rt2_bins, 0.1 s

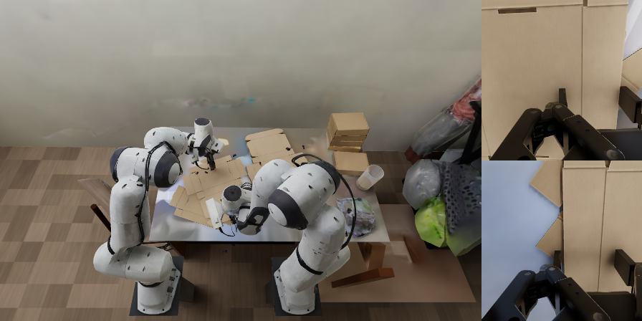R 284 -7 14, 10 5 -99, 92 37 11, 61. L 572 111 14, -9 -3 -100, 93 36 -10, 60. Camera -142 -31 1247, 52 -2 -86, 0 -100 2

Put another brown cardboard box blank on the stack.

0 128 128 128 128 128 128 81 126 127 128 128 128 128 81
